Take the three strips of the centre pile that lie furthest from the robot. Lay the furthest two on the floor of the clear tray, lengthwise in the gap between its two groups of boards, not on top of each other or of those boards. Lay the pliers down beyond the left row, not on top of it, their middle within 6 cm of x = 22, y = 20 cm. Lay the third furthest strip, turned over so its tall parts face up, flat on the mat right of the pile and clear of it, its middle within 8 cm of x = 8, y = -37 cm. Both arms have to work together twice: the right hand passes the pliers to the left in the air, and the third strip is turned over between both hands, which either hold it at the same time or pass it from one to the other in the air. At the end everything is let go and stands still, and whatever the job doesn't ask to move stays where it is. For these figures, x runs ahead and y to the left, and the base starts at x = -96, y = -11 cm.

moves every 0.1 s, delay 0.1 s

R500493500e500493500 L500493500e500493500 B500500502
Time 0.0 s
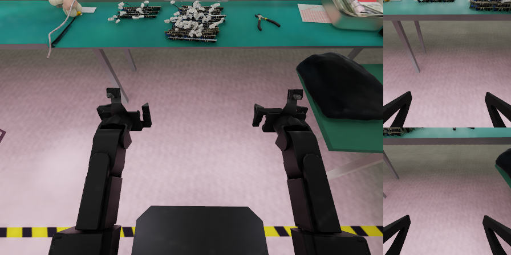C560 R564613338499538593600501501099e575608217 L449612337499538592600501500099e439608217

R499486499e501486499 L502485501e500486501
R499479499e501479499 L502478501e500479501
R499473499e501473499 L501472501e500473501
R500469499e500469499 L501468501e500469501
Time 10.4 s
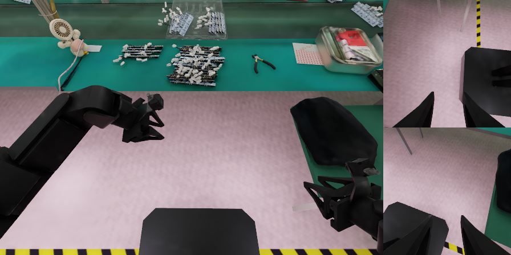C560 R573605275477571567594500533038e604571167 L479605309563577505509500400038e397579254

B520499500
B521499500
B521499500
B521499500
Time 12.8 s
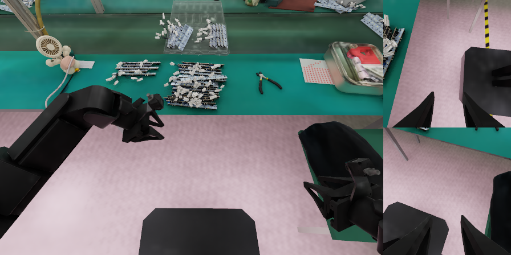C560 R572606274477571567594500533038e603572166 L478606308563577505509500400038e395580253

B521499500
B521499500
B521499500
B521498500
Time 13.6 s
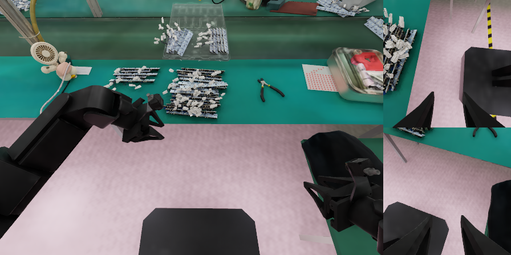C560 R572606275477571567594500533038e603571167 L479605309563577505509500400038e396579253

B520499500
B520499500
B521499500
B521499500
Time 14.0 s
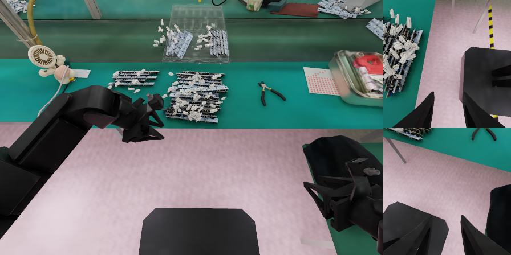C560 R570606275477571567594500533038e601572167 L477606309563577505509500400038e394580254

B521499500
B521499500
B521499500
B521499500
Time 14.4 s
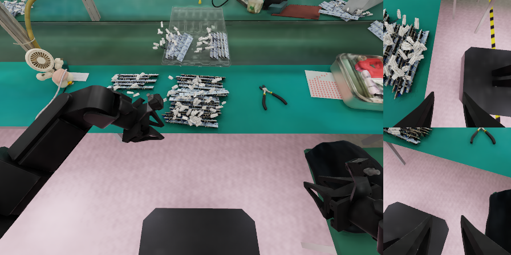C560 R572608276477571567594500533038e603573169 L479607310563577505509500400038e396581255

B521499500
B520499500
B520499500
B520499500
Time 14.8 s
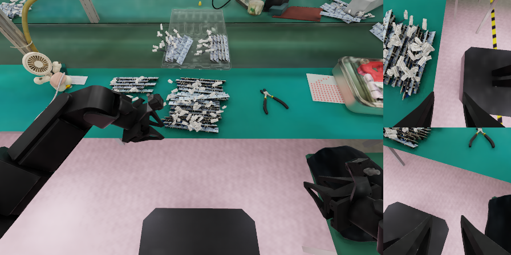C560 R571607276477571567594500533038e602573169 L478607310563577505509500400038e395581255

B520499500
B521499500
B521499500
B521499500
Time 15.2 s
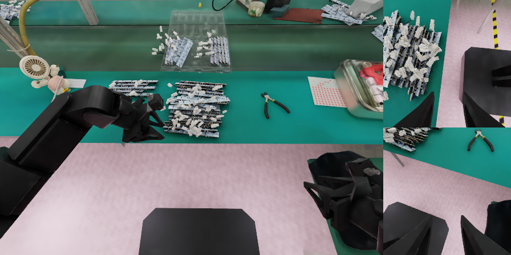C560 R572606277477571567594500533038e603571169 L479605311563577505509500400038e396579255

B521499500
B521499500
B521498500
B521498500
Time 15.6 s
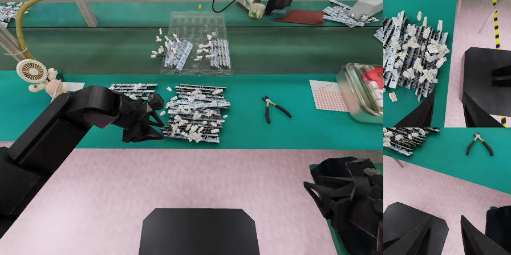C560 R571607275477571567595500533038e601572168 L478606310563577505508500400038e394580255

B520498500
B520499500
B520499500
B520499500
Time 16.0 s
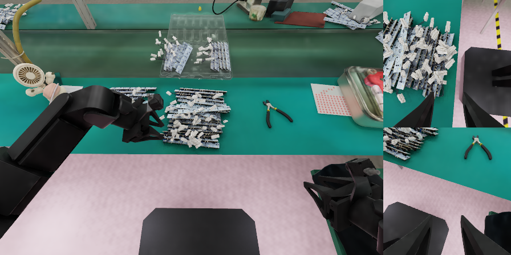C560 R570608270477571567595500533038e600574163 L477608305563577505508500400038e393582250

B521499500
B521499500
B521499500
B521499500
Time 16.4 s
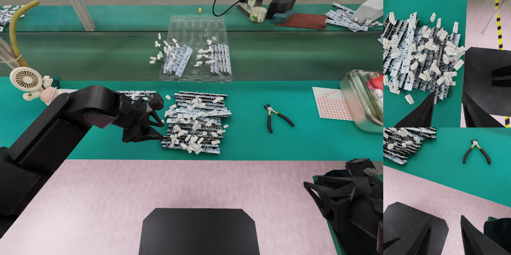C560 R572605269477571567594500533038e603570161 L479604303563577505508500400038e396578248

B521499500
B521499500
B521499500
B520499500
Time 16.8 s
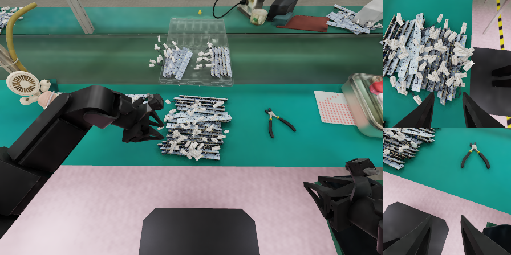C560 R572605277476571567594500533038e603570169 L478604310563577506509500400038e396578255

B520499500
B520499500
B520499500
B521499500
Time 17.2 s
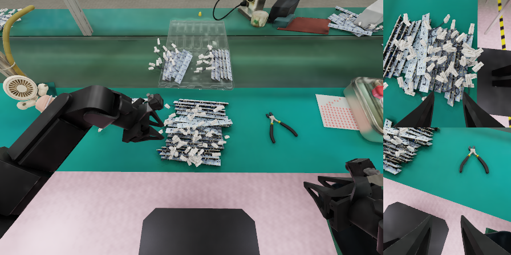C560 R573607271476571567594500533038e604573163 L479606304563577506509500400038e397581249

B521499500
B521499500
B521499500
B521499500
